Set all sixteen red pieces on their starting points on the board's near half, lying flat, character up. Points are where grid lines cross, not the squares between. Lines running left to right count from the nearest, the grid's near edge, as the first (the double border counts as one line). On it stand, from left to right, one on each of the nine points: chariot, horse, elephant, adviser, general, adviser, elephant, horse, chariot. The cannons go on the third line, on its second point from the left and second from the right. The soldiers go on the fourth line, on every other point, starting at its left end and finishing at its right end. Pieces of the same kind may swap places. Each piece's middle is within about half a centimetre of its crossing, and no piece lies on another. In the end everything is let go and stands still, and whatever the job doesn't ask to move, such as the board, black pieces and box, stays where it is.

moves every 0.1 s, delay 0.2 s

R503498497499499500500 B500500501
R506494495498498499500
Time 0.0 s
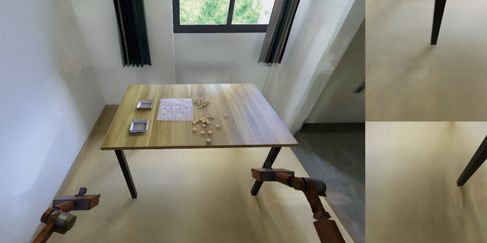C539 R602696391497571570600503501084e610651255 L380714365498576565600501502084e379651233 E500540

R514485485495495498500
R521478477493493497500
R529472471491491496500
R533468467490489495500
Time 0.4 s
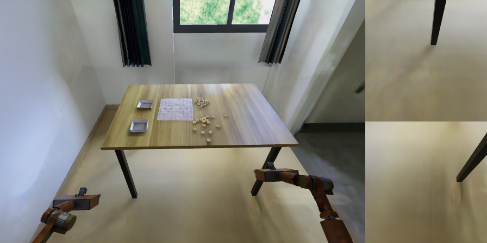C539 R605693386494575566600502507084e616651255 L380714365498576565600501502084e379651233 E500540

R535466465490488494500
R535466465489488494500
R536465466490489494500
R534465464490488495500
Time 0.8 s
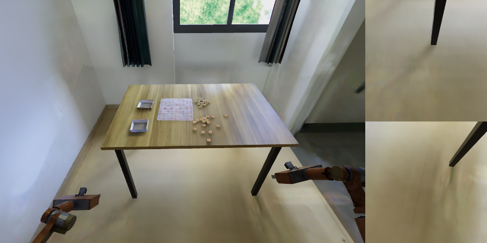C539 R618679371490585552597496524084e635646254 L380714365498576565600501502084e379651233 E500540

R535465464489488495500
R535466465489489494500
R535464465490488494500
R535464465490488494500
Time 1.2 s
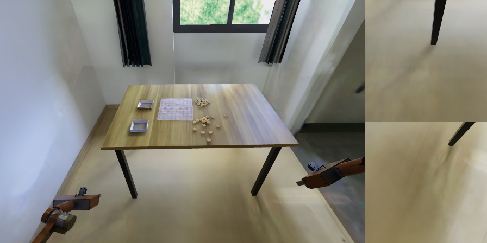C539 R633665356489593536591494542084e654637257 L380714365498576565600501502084e379651233 E500540

R534465465489489494500
R535465464489488495500
R535465465490488495500
R534465465490489494500
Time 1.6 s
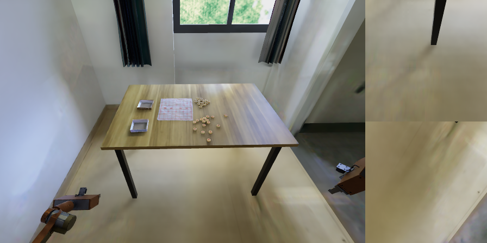C539 R647650341492598519581495559084e670625258 L380714365498576565600501502084e379651233 E500540

R529469469491490495500
R526473474492491496500
R518482483495495497500
R509490491497498498500
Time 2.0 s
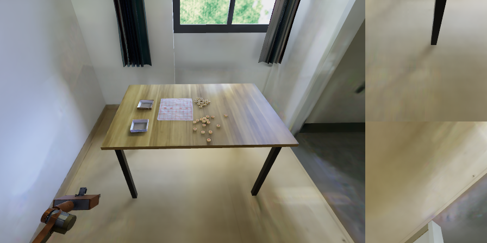C539 R661637327497600504569499572084e682612258 L380714365498576565600501502084e379651233 E500540

R503495496
R501498499
hold
hold
